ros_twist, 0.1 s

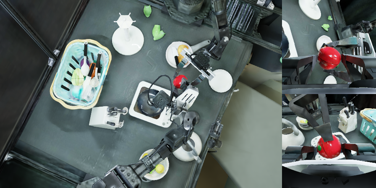R -110 -84 151, 33 84 -44, 94 -33 10, 51. L -110 -66 169, 39 -76 -53, -26 -64 72, 49. Camera -101 236 1280, 10 -19 -98, -91 -40 -1

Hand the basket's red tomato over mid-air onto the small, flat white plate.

right_twist: {linear: {x: 0.011, y: 0.004, z: 0.006}, angular: {x: 0.03, y: -0.07, z: 0.04}}
right_gripper: {position: 0.009}
left_twist: {linear: {x: 0.000, y: 0.000, z: 0.000}, angular: {x: 0.00, y: 0.00, z: 0.00}}
left_gripper: {position: 0.063}
